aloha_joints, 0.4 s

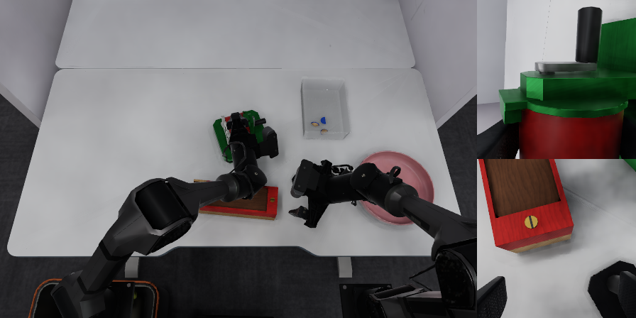R joints 15 90 -35 48 32 -97, 249 -152 87, 16 47 -87, 94 -33 0, 86. L joints -50 136 -84 92 51 -47, 448 0 78, 89 12 -44, -42 -16 -89, 69. Camera -4 -4 876, 41 0 -91, 0 -100 0
[-0.875, 2.380, -1.463, 1.601, 0.896, -0.817, 0.69, 0.257, 1.573, -0.618, 0.833, 0.555, -1.694, 0.86]

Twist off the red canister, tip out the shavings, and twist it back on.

[-0.861, 2.370, -1.467, 1.578, 0.876, -0.785, 0.59, 0.257, 1.573, -0.618, 0.833, 0.555, -1.694, 0.86]
